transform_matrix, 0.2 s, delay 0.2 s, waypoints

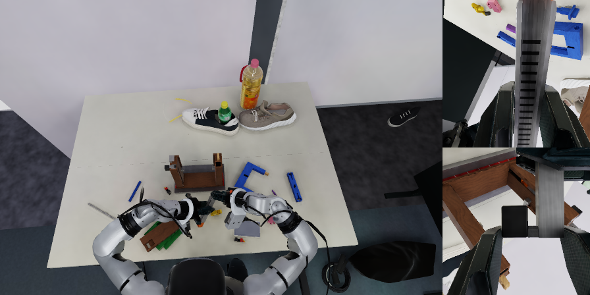R 298 -48 222, 40 62 -67, -17 77 61, 41. L 267 -21 182, 18 -77 -62, 79 48 -37, 16. Camera 36 -40 1035, 47 -3 -88, -5 -100 1
right matrix: -0.899 -0.174 0.401 0.298 0.130 0.770 0.624 -0.048 -0.417 0.614 -0.670 0.222; gripper: 0.041
left matrix: -0.586 0.791 0.176 0.267 0.423 0.484 -0.766 -0.021 -0.691 -0.374 -0.618 0.182; gripper: 0.016

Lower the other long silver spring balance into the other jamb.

right matrix: -0.899 -0.181 0.398 0.298 0.122 0.770 0.626 -0.047 -0.420 0.612 -0.670 0.223; gripper: 0.000
left matrix: -0.582 0.794 0.175 0.267 0.427 0.481 -0.766 -0.021 -0.692 -0.371 -0.619 0.183; gripper: 0.022
